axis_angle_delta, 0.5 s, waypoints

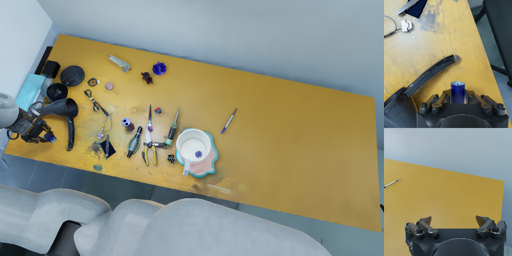R 295 -572 220, 69 40 -60, 48 -88 -4, 89. L 187 621 64, 0 3 -100, -96 26 1, 28. Camera 112 8 946, 30 9 -95, 29 -96 0

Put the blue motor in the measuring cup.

left position: 4.5 -20.4 5.7; rotation: 0.11 0.11 -0.99 18.2; gripper: 1.4
